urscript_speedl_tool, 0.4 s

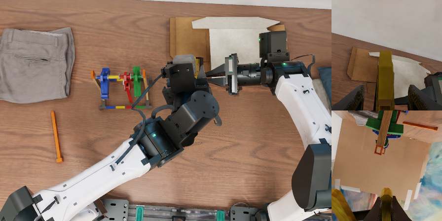R 100 695 306, -95 30 7, 0 25 -97, 10. L 63 617 287, 19 35 92, 94 -34 -7, 43. Camera 921, 0 96 30, 100 0 0

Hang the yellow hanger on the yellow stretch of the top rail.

speedl(in_tool([0.000, 0.000, 0.000, 0.00, 0.00, 0.00]), a=5) # right
rq_move(255) # right
speedl(in_tool([0.000, -0.001, 0.000, 0.00, 0.00, 0.00]), a=5) # left
rq_move(140) # left
